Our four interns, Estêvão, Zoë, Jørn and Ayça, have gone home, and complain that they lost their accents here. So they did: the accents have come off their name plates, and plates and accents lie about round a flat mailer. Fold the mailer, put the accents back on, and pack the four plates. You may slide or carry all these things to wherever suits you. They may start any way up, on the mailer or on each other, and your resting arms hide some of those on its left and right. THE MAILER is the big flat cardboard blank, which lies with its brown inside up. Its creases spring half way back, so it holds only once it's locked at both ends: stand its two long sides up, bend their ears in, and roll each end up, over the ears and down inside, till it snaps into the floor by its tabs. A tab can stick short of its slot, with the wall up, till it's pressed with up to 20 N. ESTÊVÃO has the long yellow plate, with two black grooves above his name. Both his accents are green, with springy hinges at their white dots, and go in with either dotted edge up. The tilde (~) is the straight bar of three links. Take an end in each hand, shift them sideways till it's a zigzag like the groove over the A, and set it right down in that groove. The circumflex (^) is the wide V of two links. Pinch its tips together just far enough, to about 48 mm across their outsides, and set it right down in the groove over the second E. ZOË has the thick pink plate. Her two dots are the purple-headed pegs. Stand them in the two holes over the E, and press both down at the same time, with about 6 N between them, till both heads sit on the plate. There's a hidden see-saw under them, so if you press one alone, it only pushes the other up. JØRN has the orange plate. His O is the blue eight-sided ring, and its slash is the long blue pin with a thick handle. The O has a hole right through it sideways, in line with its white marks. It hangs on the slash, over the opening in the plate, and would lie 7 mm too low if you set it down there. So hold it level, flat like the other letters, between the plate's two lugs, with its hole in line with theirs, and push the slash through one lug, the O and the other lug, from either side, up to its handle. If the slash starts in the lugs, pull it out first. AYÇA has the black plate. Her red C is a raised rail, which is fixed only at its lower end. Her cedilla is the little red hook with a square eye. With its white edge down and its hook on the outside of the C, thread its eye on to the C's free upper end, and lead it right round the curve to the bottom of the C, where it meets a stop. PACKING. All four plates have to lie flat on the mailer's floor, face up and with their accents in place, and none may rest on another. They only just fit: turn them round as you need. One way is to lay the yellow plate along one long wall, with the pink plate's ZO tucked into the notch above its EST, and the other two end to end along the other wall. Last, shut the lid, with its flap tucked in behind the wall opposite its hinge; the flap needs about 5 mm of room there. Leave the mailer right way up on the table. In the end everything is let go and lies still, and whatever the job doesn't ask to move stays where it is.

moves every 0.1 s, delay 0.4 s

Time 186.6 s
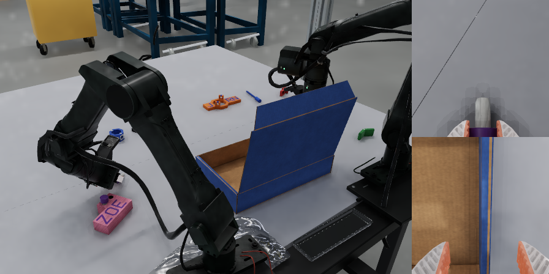C531 R569629483500600503585499553045 L437652453533571562588500453018

L494486503502500503490
L488473507503500506490
L489465506502500506490
L488457506501500506490
L487458503494499507490
L487464499487499508490
L487471495482498509490
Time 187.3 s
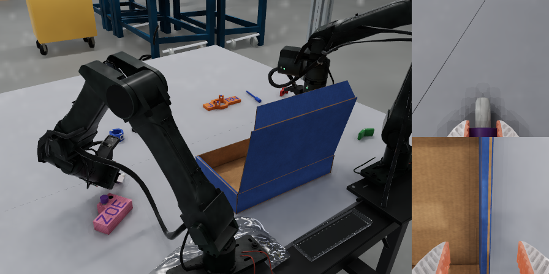C531 R569629483500600503585499553045 L437651453534571562588498453018

L486476492479497510490
L486479489477497511490
L486481488476497512490
L487483487475498513490
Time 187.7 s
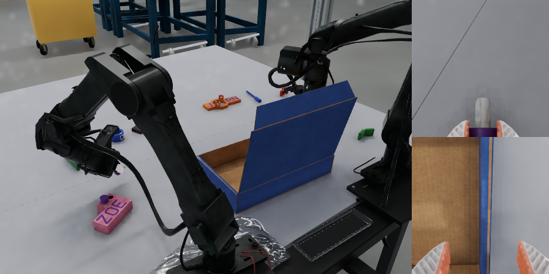C531 R569629483500600503585499553045 L439644452537577552588489454018

L487485485475498513490
L487488484474498513490
L487491482474498513490
L486494482473498514490
